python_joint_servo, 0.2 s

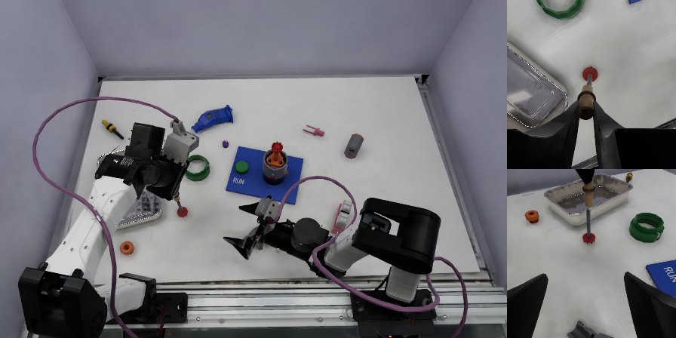R joints 65 104 23 81 0 -1, 180 81 111, 42 91 0, 91 -42 1, 85. L joints -13 68 58 -50 8 16, 259 236 153, 44 -25 -86, -51 -86 0, 15. Camera -155 47 969, 50 -1 -87, -1 -100 1
right.servo_j([1.132, 1.807, 0.406, 1.408, 0.003, -0.023])
right.gripper.move(0.085)
left.servo_j([-0.219, 1.191, 1.020, -0.876, 0.142, 0.287])
left.gripper.move(0.015)

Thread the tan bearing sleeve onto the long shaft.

right.gripper.move(0.086)
left.servo_j([-0.223, 1.192, 0.996, -0.859, 0.142, 0.273])
left.gripper.move(0.000)
